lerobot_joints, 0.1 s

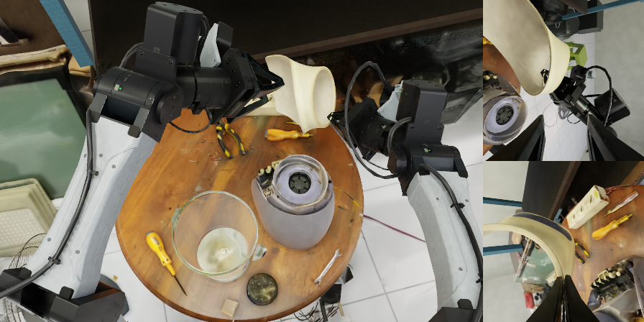R joints -4 86 69 -25 -34 50, 418 -164 241, 66 52 -55, -28 -51 -82, 4. L joints -21 101 118 -57 37 -54, 380 -29 382, 34 -79 -51, 7 -52 85, 41. Camera 19 -4 875, 44 3 -90, 1 -100 -2
{"right_j1.pos": -3.9, "right_j2.pos": 85.7, "right_j3.pos": 69.3, "right_j4.pos": -25.1, "right_j5.pos": -34.3, "right_j6.pos": 50.3, "right_grip.pos": 4, "left_j1.pos": -21.4, "left_j2.pos": 101.5, "left_j3.pos": 117.7, "left_j4.pos": -56.6, "left_j5.pos": 37.4, "left_j6.pos": -54.5, "left_grip.pos": 42}

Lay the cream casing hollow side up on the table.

{"right_j1.pos": 0.4, "right_j2.pos": 76.7, "right_j3.pos": 56.1, "right_j4.pos": -5.6, "right_j5.pos": -31.7, "right_j6.pos": 69.4, "right_grip.pos": 0, "left_j1.pos": -21.5, "left_j2.pos": 101.6, "left_j3.pos": 117.8, "left_j4.pos": -55.8, "left_j5.pos": 37.3, "left_j6.pos": -54.5, "left_grip.pos": 42}
